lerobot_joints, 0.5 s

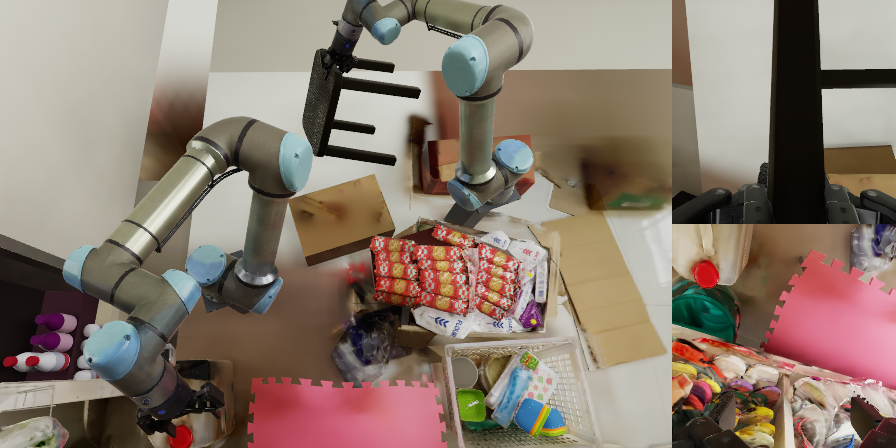R joints 45 -126 110 -94 -70 -40, 377 -530 423, 47 3 -88, 0 100 3, 87. L joints -76 -66 94 -117 -65 210, -531 86 131, 13 -40 -91, 28 89 -35, 33. Camera 378 -236 1337, -31 11 -94, 35 94 0
{"right_j1.pos": 45.3, "right_j2.pos": -126.5, "right_j3.pos": 110.3, "right_j4.pos": -94.5, "right_j5.pos": -69.7, "right_j6.pos": -39.9, "right_grip.pos": 100, "left_j1.pos": -75.5, "left_j2.pos": -66.0, "left_j3.pos": 93.9, "left_j4.pos": -116.9, "left_j5.pos": -65.4, "left_j6.pos": 209.9, "left_grip.pos": 38}

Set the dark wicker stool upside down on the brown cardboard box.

{"right_j1.pos": 45.3, "right_j2.pos": -126.5, "right_j3.pos": 110.3, "right_j4.pos": -94.5, "right_j5.pos": -69.7, "right_j6.pos": -39.9, "right_grip.pos": 100, "left_j1.pos": -68.3, "left_j2.pos": -63.0, "left_j3.pos": 85.3, "left_j4.pos": -106.7, "left_j5.pos": -77.8, "left_j6.pos": 233.0, "left_grip.pos": 0}
